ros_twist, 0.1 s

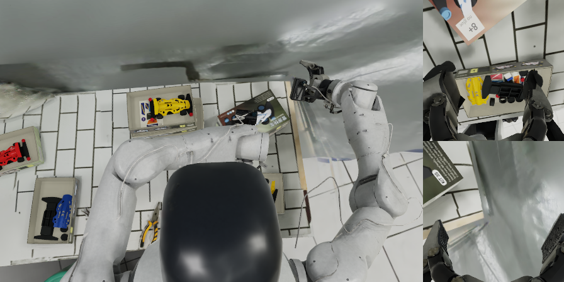R 624 -329 174, 60 58 -56, 77 -23 59, 120. L 389 -136 138, 21 -8 -97, -19 -98 4, 78. Camera 62 -7 1321, 30 -1 -95, -7 -100 -1

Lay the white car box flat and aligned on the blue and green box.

right_twist: {linear: {x: 0.000, y: 0.000, z: 0.000}, angular: {x: 0.00, y: 0.00, z: 0.00}}
right_gripper: {position: 0.120}
left_twist: {linear: {x: 0.000, y: 0.000, z: 0.000}, angular: {x: 0.00, y: 0.00, z: 0.00}}
left_gripper: {position: 0.080}
